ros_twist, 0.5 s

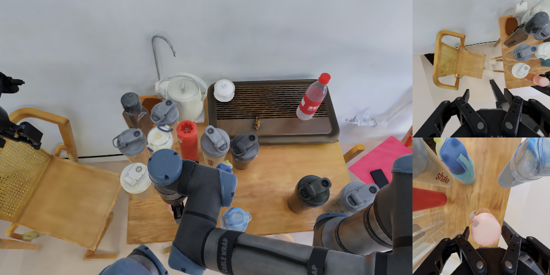R 287 84 124, 0 0 -100, -99 -17 0, 84. L 397 447 354, 0 1 -100, -14 -99 -1, 87. Camera 63 13 997, 45 -3 -89, -7 -100 0

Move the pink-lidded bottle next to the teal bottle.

right_twist: {linear: {x: 0.000, y: 0.000, z: 0.003}, angular: {x: 0.01, y: 0.00, z: 0.00}}
right_gripper: {position: 0.043}
left_twist: {linear: {x: 0.000, y: 0.000, z: 0.000}, angular: {x: 0.00, y: 0.00, z: 0.00}}
left_gripper: {position: 0.087}
